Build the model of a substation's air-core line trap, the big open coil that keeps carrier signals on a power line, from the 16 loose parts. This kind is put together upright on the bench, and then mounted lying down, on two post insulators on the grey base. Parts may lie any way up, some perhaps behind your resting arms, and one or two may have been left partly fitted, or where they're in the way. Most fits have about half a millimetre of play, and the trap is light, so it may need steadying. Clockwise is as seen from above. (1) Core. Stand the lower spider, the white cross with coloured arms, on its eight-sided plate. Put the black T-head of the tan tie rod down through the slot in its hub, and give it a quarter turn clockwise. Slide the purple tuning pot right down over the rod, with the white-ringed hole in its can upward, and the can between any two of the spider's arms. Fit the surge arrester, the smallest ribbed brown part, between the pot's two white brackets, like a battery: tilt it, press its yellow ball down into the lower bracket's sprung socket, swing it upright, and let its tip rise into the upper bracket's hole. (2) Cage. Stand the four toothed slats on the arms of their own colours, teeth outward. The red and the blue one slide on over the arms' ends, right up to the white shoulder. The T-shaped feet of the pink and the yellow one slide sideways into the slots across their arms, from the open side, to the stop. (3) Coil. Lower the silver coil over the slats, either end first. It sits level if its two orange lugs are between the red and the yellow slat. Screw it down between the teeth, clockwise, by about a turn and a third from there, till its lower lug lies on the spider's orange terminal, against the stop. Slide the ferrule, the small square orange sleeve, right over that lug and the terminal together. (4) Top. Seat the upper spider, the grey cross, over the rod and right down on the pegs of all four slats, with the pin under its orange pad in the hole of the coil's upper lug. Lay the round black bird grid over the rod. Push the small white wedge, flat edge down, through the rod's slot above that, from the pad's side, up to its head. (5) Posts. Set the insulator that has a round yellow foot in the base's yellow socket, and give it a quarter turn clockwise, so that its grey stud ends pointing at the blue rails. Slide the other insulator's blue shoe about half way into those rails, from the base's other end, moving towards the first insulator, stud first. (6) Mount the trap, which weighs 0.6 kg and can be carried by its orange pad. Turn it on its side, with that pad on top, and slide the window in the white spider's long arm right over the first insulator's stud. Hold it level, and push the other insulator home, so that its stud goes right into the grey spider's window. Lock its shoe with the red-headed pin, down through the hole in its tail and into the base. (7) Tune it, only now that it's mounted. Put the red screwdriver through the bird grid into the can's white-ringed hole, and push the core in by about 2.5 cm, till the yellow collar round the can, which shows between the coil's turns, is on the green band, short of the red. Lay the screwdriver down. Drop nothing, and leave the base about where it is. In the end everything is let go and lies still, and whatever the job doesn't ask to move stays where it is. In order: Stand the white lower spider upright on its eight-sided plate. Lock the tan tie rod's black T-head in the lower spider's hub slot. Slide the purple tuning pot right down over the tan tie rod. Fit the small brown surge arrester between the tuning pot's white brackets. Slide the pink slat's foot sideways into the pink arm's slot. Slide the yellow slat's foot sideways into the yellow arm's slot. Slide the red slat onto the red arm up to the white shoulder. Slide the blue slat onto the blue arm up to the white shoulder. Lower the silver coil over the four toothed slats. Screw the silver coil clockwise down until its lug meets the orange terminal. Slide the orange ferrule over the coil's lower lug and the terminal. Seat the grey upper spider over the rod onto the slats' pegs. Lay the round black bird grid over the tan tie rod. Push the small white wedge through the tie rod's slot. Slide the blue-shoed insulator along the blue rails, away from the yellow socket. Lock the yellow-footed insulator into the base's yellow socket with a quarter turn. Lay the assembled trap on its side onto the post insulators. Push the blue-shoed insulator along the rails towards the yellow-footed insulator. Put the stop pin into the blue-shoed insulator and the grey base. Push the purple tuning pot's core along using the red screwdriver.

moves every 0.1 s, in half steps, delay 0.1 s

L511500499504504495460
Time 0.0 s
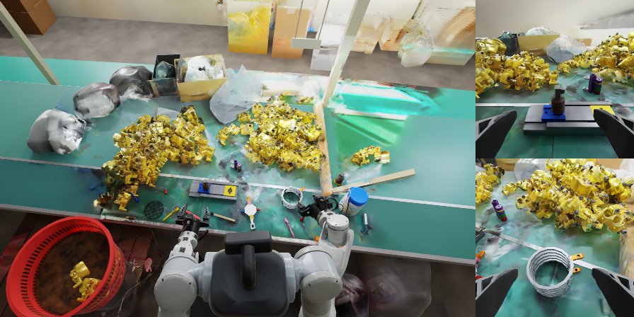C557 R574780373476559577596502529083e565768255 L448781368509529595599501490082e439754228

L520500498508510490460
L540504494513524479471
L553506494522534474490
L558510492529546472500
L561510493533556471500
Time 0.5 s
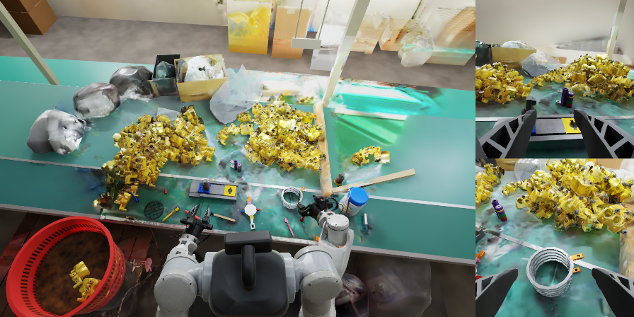C557 R574780373476559577596502529083e565768255 L459779367534511593594487467040e435754231

L554512497536562481500
L553512499538564487500
L548512501537564496500
L548512501539564503500
L545508505540562512500
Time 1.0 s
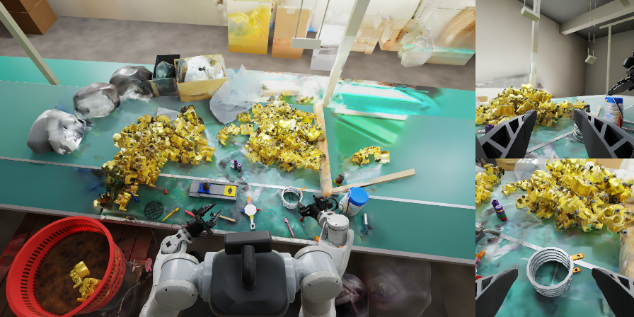C557 R574780373476559577596502529083e565768255 L475780364580476554556497417040e423763256

L545506505543560517500
L544504506545558524500
L544506508544554527500e467466647
L545508505545552534500e444434641
L540516501547550541500
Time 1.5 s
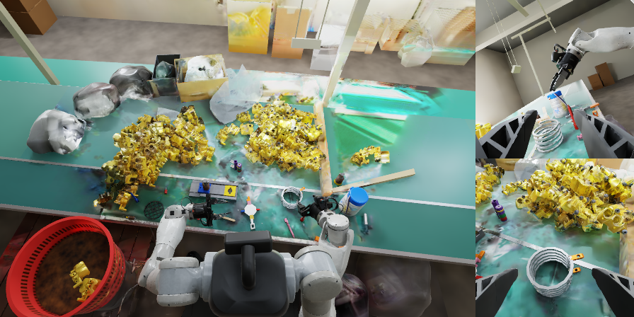C557 R574780373476559577596502529083e565768255 L488781364599484494501540408040e418764292

L540514499549546544500
L538516500549540548500
L540514499551536549500
L543514498551532549500e498458550
L541518497550528551500e492458542
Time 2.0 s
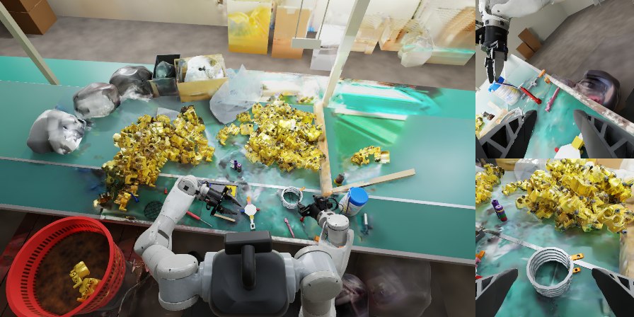C557 R574780373476559577596502529083e565768255 L498788364585538463447562442040e415751314

L535524497554524554500
L536526493554518552500
L539526492554516552500e511478531
L539530490554512552500e519474538
L534532493556508553500
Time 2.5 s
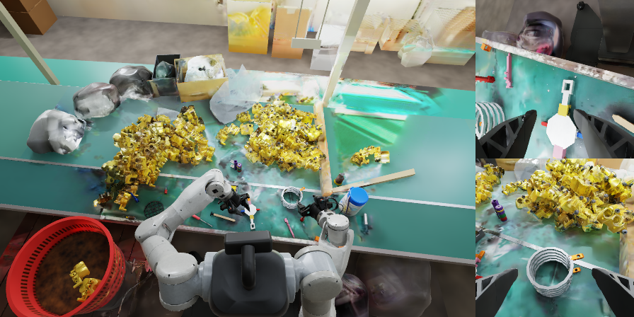C557 R574780373476559577596502529083e565768255 L506797364545588483411542481040e417745323

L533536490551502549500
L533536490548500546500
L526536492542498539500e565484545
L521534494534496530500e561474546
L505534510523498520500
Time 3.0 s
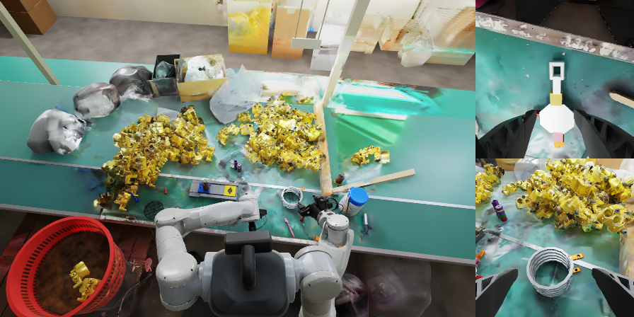C557 R574780373476559577596502529083e565768255 L513807363505597525401507491040e431744332

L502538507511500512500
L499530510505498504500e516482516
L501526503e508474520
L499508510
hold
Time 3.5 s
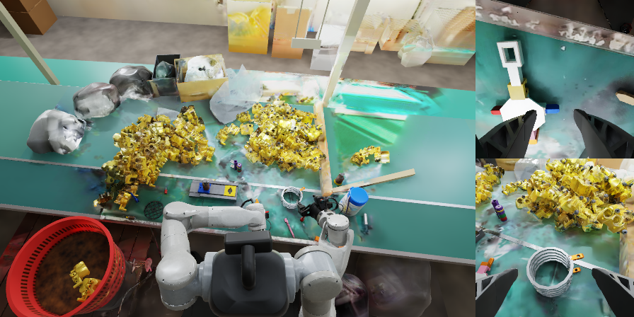C557 R574780373476559577596502529083e565768255 L513814365498594533401501490040e437740336

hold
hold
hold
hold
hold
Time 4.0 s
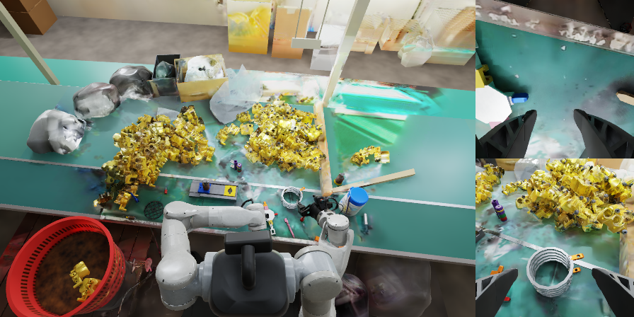C557 R574780373476559577596502529083e565768255 L513814365497594533400501490040e437739337

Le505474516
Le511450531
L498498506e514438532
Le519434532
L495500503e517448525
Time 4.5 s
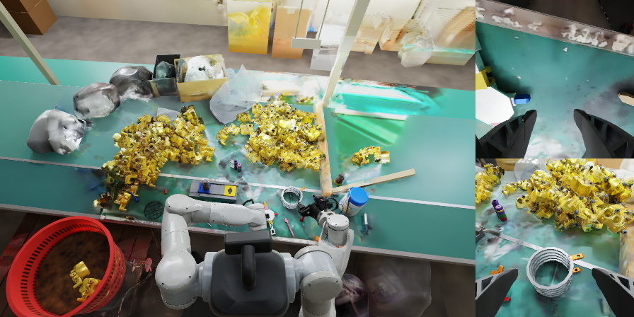C557 R574780373476559577596502529083e565768255 L514814364498594533400501491040e439733341

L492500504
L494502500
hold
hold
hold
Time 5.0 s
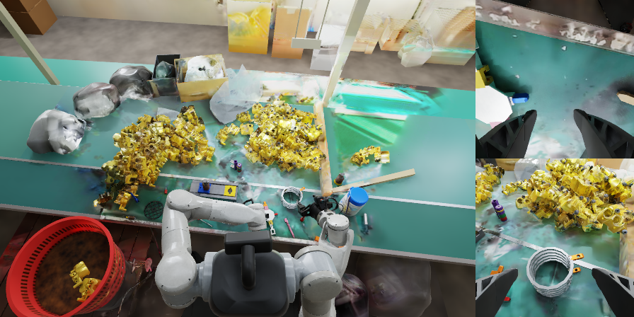C557 R574780373476559577596502529083e565768255 L514814365498594533400501490040e440728343

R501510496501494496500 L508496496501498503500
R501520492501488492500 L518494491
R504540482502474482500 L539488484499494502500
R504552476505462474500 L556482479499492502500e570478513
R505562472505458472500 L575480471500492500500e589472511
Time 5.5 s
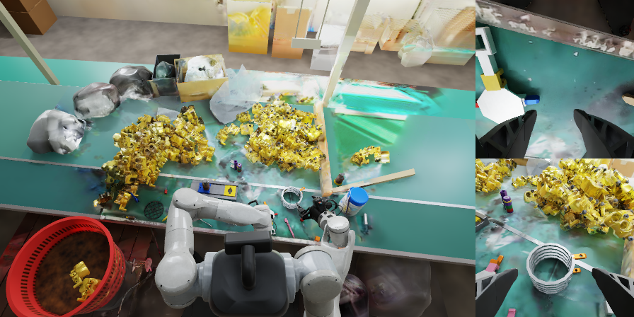C557 R574785372470559575590491543083e569766252 L520812361495594533401500487040e448727344

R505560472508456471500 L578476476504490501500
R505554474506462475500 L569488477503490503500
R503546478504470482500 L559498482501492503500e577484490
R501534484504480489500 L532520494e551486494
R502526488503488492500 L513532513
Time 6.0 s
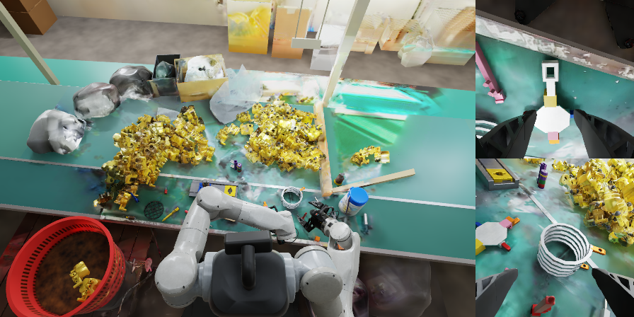C557 R575797366459561568567469568083e578761248 L538809354492594533402499481040e468723344

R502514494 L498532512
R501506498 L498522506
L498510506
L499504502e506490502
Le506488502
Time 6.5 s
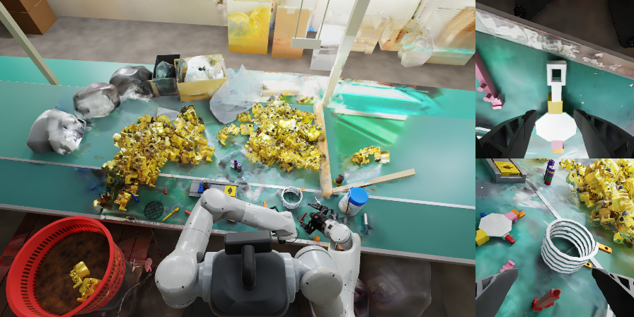C557 R575799365458562567563467570083e579760247 L539815356492594534402498480040e471724343

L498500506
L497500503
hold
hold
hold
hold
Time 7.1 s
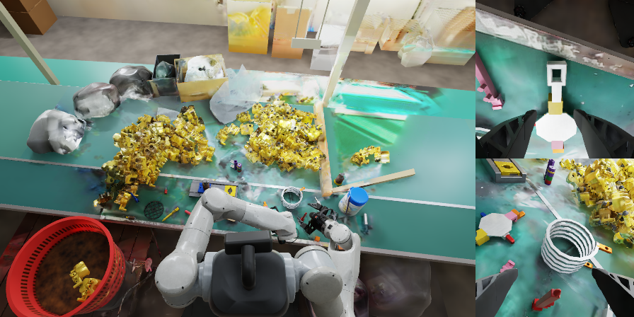C557 R575799365458562567563467570083e579760247 L538815356492594534402498480040e472723343

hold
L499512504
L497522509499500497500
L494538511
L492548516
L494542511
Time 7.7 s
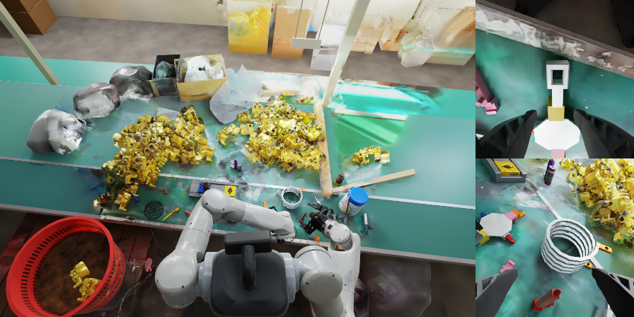C557 R575799365458562567563467570083e579760247 L538820358493594534402500480040e471725342

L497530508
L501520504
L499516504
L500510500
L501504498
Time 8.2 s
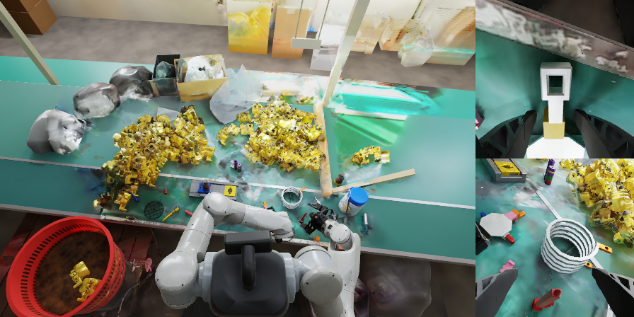C557 R575799365458562567563467570083e579760247 L537826360493594533402499480040e472729341

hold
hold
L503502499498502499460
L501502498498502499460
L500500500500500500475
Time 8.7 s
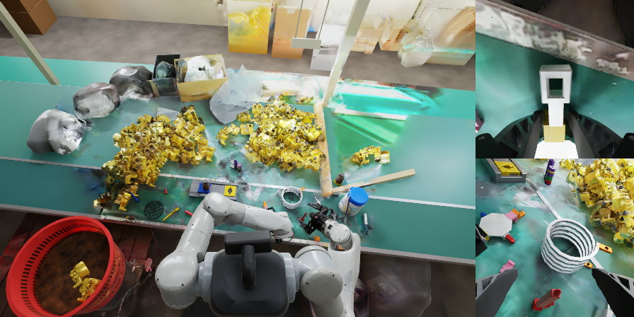C557 R575799365458562567563467570083e579760247 L537826360493594533402499481022e472729341

L498500499500500500482
L498500499500500500482
L500500500500500500482
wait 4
R500486500504500499460 L500488500
R500474500507500498460 L500476500
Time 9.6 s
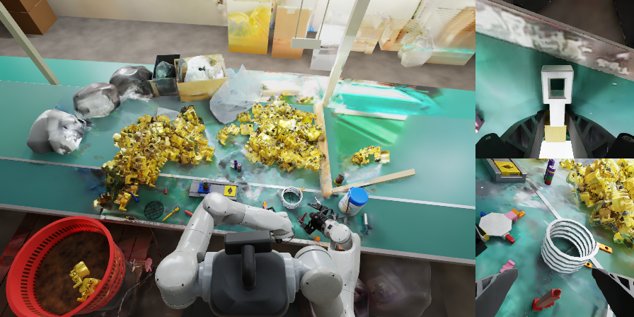C557 R575799365458562567563467570077e579760247 L537826360493594533402499481019e470729341

R497442501518498498462 L494452506499496489490
R497418503529496495481 L484436509500490481490
R491394503544492487492 L470424515496480463490
R484378503556488485500 L461418514491474444490
R459388509563482481500 L449420519487468439490
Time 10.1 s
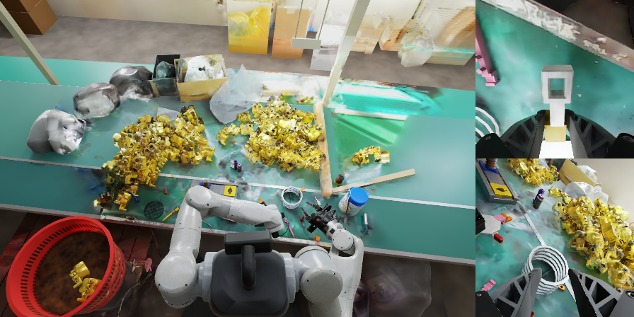C557 R573780366458544579557445561032e574759242 L532813363509595531407518469019e453725344

R439406518566478478500 L454424512482470435490
R418438523567472483500 L454432512477470435490
R411460527567470483500 L453432514475468437490
R415484528559470486500 L454432516470470437490
R423488529554470489500 L451434519469472437490
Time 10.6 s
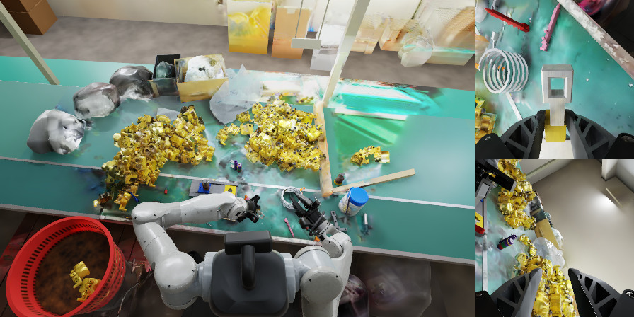C557 R555762371442502581532408525032e565763245 L519794367554581521443554438019e411729329

R436494527546474490500e551516549 L450436523467474440490
R444496523539474492500e617490535 L448438523464478444490
R433508517540466488500e633484555 L449440527466482451490
R424512519541462486500e605492588 L449446527470484458490
R411514525544454483500e582498627 L459454522475490466490
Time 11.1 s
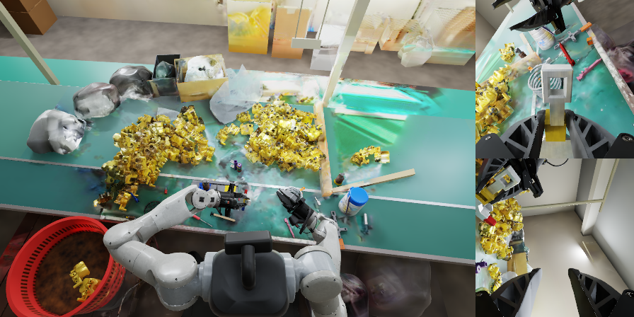C557 R539760376423480561520402493032e577766260 L507778372585550513485548413019e395729310

R407516532544450481500 L464462519481494475490
R411528538538450481500 L474472514489496484490
R411540538534450482500e535462678 L482482511493496489490
R440562526523458482500e524452656 L492490504496498494490
R468582514513466479500 L497496503
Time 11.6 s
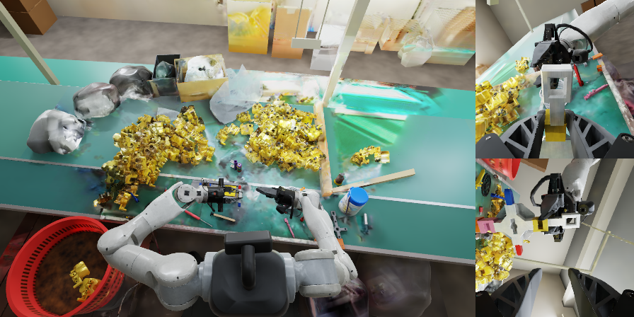C557 R517768382403479514515407466032e590762296 L500770374593536511497537407019e392727306

R469562511507478485500
R459528509504488493500
R463508504503494497500e493490527
R476498502e505488516
R489500501
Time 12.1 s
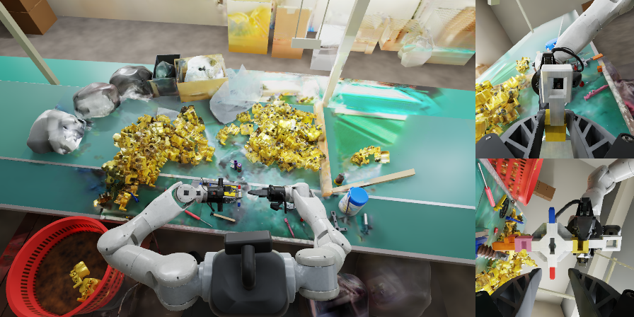C557 R508779384401487498513408463032e587757313 L500770375593536511497537407019e392727306

R496498499
hold
R499496502
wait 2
R489496501
R477494499
R461490497498500499500
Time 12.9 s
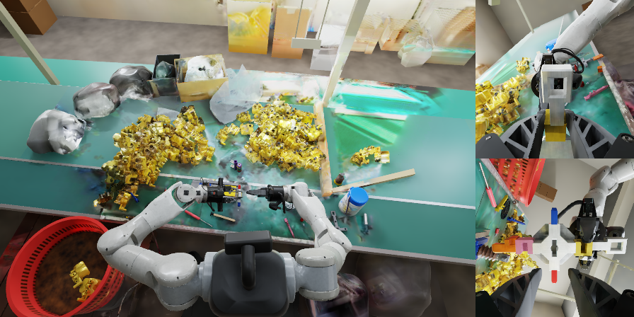C557 R506779384401488498512408463032e587757314 L500770375593536511497537407019e392727306

R451490496
R457490496e496500505
R467494497e499496508
R478500497
R482498498
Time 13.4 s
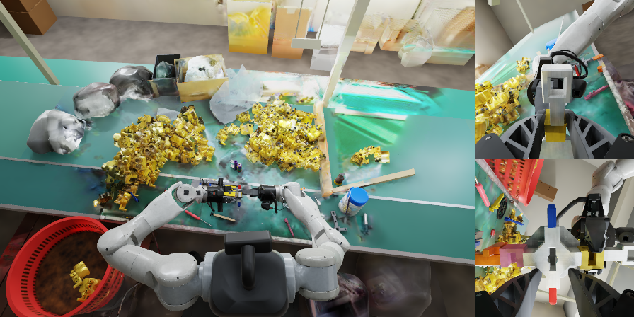C557 R497777384401489498511407464032e585758314 L500770375593536511497537407019e392727306

R490498499
R496498499
hold
hold
hold
R500500500500500500469
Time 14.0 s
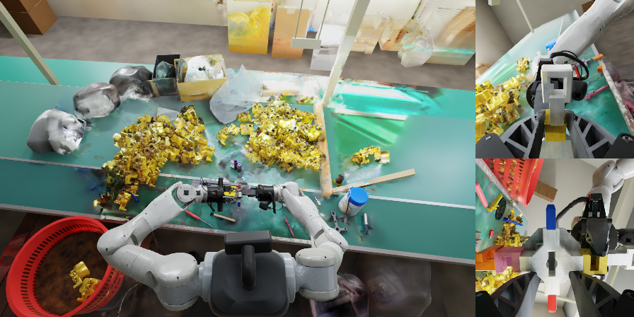C557 R495777383401488498511408464032e585758315 L500770375593536511497537407019e392727306

R500500500500500500469
R500500500500500500483
R500498500500500500487
R500498500500500500487
R500498500500500500487
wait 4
L500502500500500500515
L500502500500500500515
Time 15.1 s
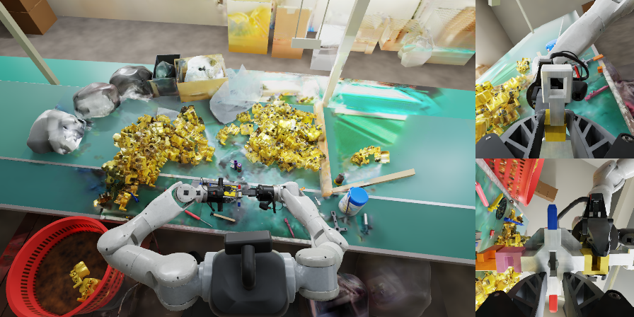C557 R495777383401489498511408464014e585758314 L500770375593535511497537407019e392727306

L500500500499500502512
hold
L503500497
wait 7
R504508501500500494490 L488496498
R508518503501500485490 L476490496
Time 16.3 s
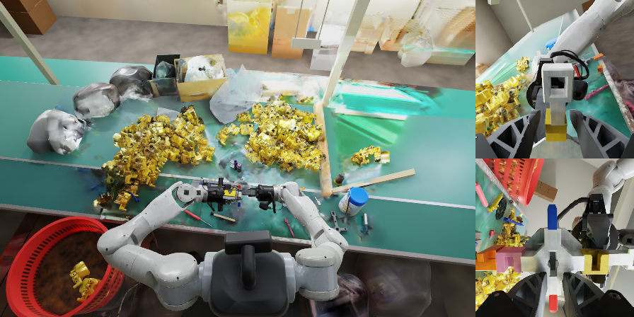C557 R495777383401490498510407464014e585757314 L500770375593536511497536407032e392727306

R518530504501500466490 L458482499
R523540506501500452490 L450476498
R529540508503498440490e550458508 L464482513512502502500
R527544507504498432490e543454517 L484490528520506504500
R526540505505496430490 L495494553536514512500
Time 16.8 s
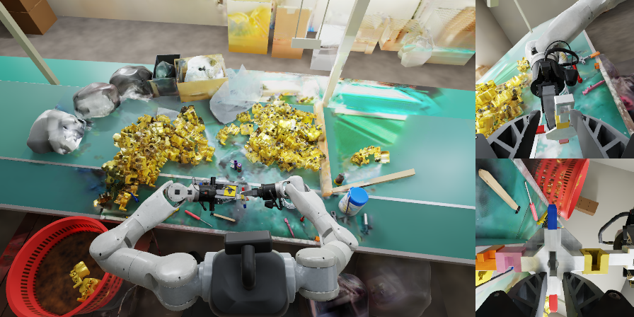C557 R501788386405531499471411464014e593751315 L491767375592537511495541409032e390724303

R519536500503496434490 L495496570551520519500
R518534504505496436490 L497492579561526520500
R520536503505496436490 L496494581566530522500
R520538503504496438490 L497502579566532524500
R517536506503496440490 L497510573564532524500
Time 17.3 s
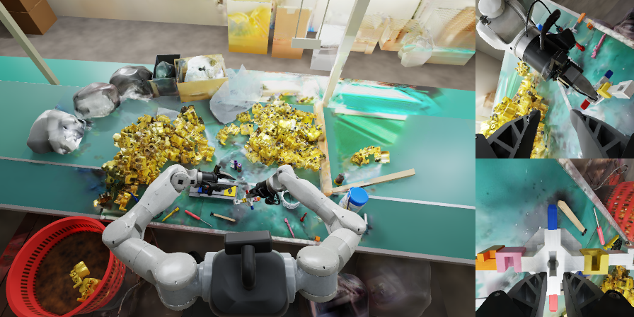C557 R508800387440580499426444463014e596738326 L491767392587549511464576445032e396726315

R517540506502496437490e450456568 L497524560562534523500
R520546509503496435490e434454571 L495536547558534522500
R522546510503496442490 L497540535549532519500
R518544508503498453490 L498542525543530517500
R515546507502500469490 L500540519539530515500
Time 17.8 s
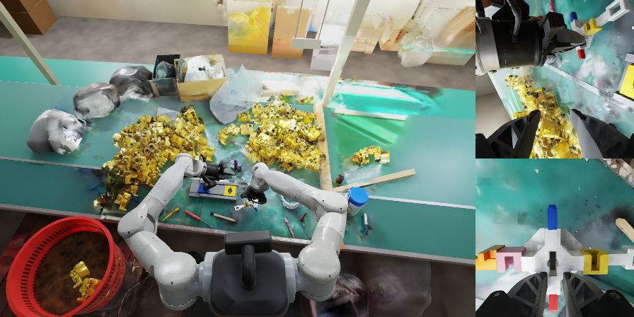C557 R513811388489599499409490461014e582730341 L490776404579560513439579506032e406730324

R509546505501500484490e463494517 L499540515537530517500e516486522
R507536504501500492490e479490512 L499546516540536518500e515470530
R507522504 L496554520545540522500
R505510504 L498558518543538523500
R504506501 L498556518539538522500
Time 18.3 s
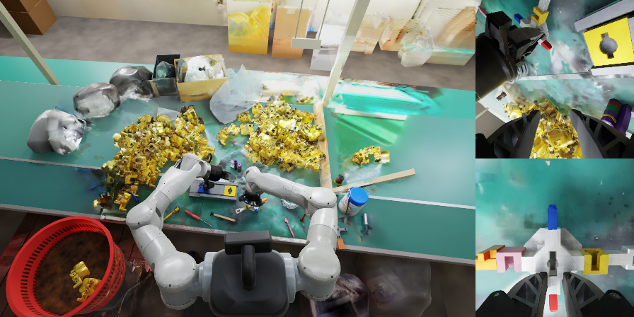C557 R514820388500600500408500461014e575729345 L491789408572569514437555555032e411728330

Re497480509 L499548516530532517500
Re496474511 L495544515523524512500
R504498506 L494530511516516508500
R503498503 L496518507509510505500e513490511
L498506506503504503500e508490509
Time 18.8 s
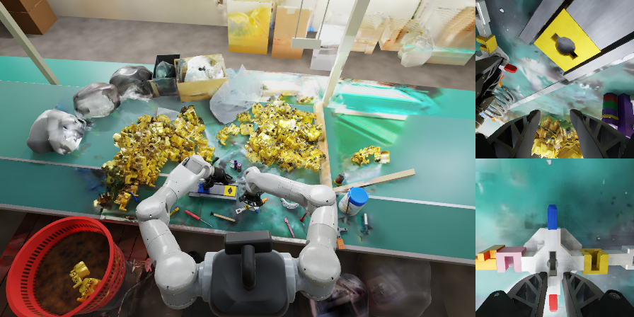C557 R514820389500600500408500461014e574726346 L491801411566574514448532579032e418727334

L499500504
hold
hold
hold
hold
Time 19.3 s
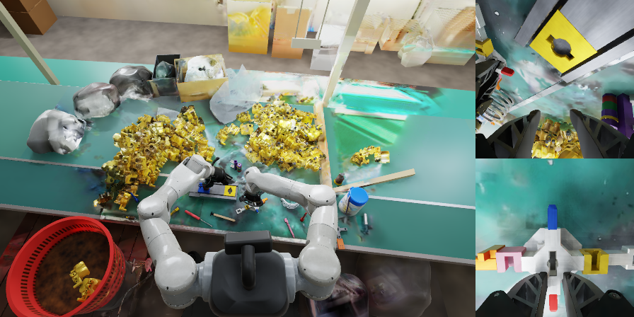C557 R514820389500600500408500461014e574726346 L491801412566574514449531580032e418726335

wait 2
R498510499
R496522499
R498526499
R501522498
R502516501e491488508
